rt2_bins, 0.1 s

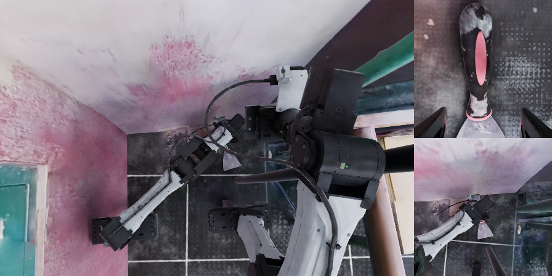R 279 -232 668, 48 2 -88, 2 -100 -1, 98. L 312 -203 66, 0 -12 -99, 22 -97 12, 60. Camera 160 -66 1132, 16 -5 -99, -8 -100 3

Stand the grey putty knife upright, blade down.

0 128 128 128 128 128 128 0 128 128 128 128 128 128 99
